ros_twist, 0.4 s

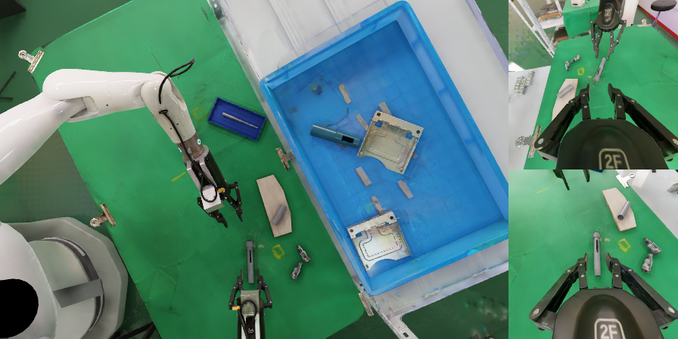R 393 -233 53, 25 62 -74, 92 -38 -1, 41. L 416 -69 106, 3 -82 -58, -99 4 -12, 41. Camera 500 -25 1256, 3 5 -100, 91 -41 0

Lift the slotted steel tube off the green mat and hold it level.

right_twist: {linear: {x: 0.000, y: 0.001, z: -0.003}, angular: {x: -0.01, y: 0.00, z: 0.00}}
right_gripper: {position: 0.040}
left_twist: {linear: {x: 0.001, y: 0.001, z: -0.002}, angular: {x: 0.00, y: 0.00, z: 0.00}}
left_gripper: {position: 0.040}
